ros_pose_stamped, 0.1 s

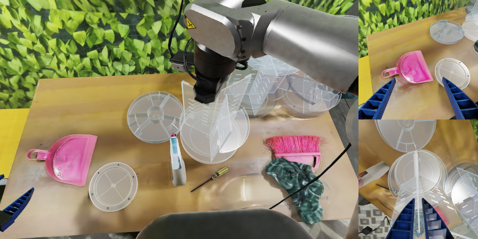R 436 -98 256, 5 -4 -100, 82 -57 7, 13. L 242 407 213, 74 -34 -58, -41 -91 1, 88. Camera 128 5 754, 46 -3 -89, -6 -100 0
right_pose: {position: {x: 0.4362, y: -0.0976, z: 0.2565}, orientation: {x: 0.886, y: 0.462, z: 0.014, w: 0.030}}
right_gripper: {position: 0.0127}
left_pose: {position: {x: 0.2418, y: 0.4071, z: 0.2133}, orientation: {x: 0.869, y: -0.182, z: 0.449, w: 0.100}}
left_gripper: {position: 0.0883}

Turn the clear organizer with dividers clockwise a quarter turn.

right_pose: {position: {x: 0.4365, y: -0.0974, z: 0.2582}, orientation: {x: 0.886, y: 0.462, z: 0.014, w: 0.030}}
right_gripper: {position: 0.0503}
left_pose: {position: {x: 0.2426, y: 0.4071, z: 0.2145}, orientation: {x: 0.868, y: -0.182, z: 0.451, w: 0.100}}
left_gripper: {position: 0.0457}
